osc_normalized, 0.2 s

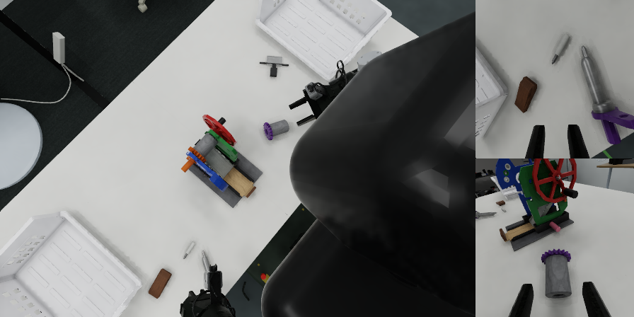R 232 -269 88, 42 83 -36, 87 -49 -11, 54. L 104 331 103, 53 10 -85, -65 -60 -47, 25. Camera 170 86 932, 13 -14 -98, -75 -66 0

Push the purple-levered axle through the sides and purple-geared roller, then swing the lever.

[0.000, 0.000, 0.000, 0.000, 0.000, 0.000, -0.21, -0.243, -0.058, -0.125, 0.009, -0.056, 0.236, 0.47]
